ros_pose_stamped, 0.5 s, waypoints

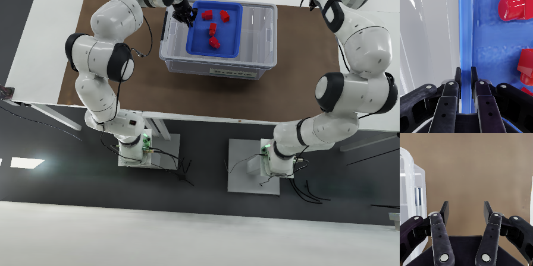R 605 -468 310, 29 1 -96, -2 -100 -2, 56. L 556 134 203, -3 -32 -95, -4 -95 32, 14. Camera -277 30 1180, 26 1 -97, 8 -100 1
right_pose: {position: {x: 0.6046, y: -0.4684, z: 0.3096}, orientation: {x: -0.989, y: 0.012, z: -0.147, w: 0.008}}
right_gripper: {position: 0.0555}
left_pose: {position: {x: 0.5565, y: 0.1335, z: 0.2031}, orientation: {x: 0.987, y: -0.023, z: -0.010, w: 0.161}}
left_gripper: {position: 0.0144}

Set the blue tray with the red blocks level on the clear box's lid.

right_pose: {position: {x: 0.6045, y: -0.4685, z: 0.3095}, orientation: {x: -0.989, y: 0.013, z: -0.146, w: 0.007}}
right_gripper: {position: 0.0553}
left_pose: {position: {x: 0.5619, y: 0.1374, z: 0.2042}, orientation: {x: 0.988, y: -0.014, z: -0.003, w: 0.153}}
left_gripper: {position: 0.0000}
